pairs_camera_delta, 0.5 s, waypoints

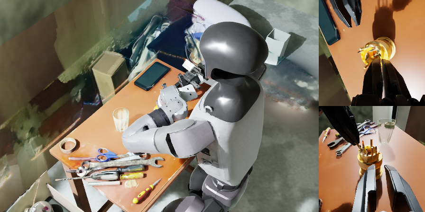R 47 -42 1334, -77 59 -24, -61 -58 54, 12. L 21 5 1277, -5 21 98, 41 90 -17, 3. Camera 1049, -1 -66 -75

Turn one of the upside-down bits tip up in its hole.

R: position x=+0 y=+0 z=+0 rotation rx=+0.1 ry=-0.1 rz=+0.1 grip=-1 | L: position x=-2 y=-1 z=+1 rotation rx=-4.7 ry=+6.1 rz=-1.0 grip=-3
